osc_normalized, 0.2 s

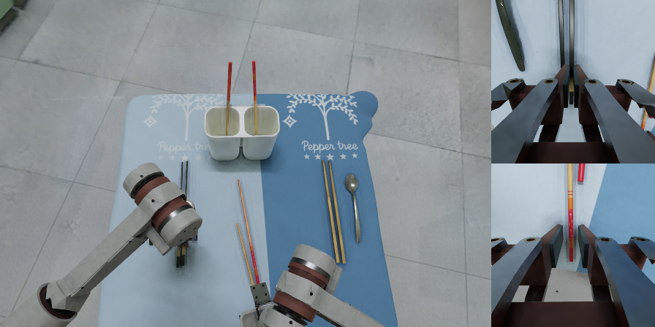R 353 96 17, 0 1 -100, 22 -98 0, 19. L 500 248 26, -4 0 -100, 0 -100 0, 5. Camera 370 145 718, 40 -4 -92, -4 -100 3

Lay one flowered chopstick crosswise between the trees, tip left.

[0.005, 0.003, -0.006, 0.000, 0.000, 0.000, 0.52, 0.000, 0.000, -0.010, 0.000, 0.000, 0.000, 1.00]
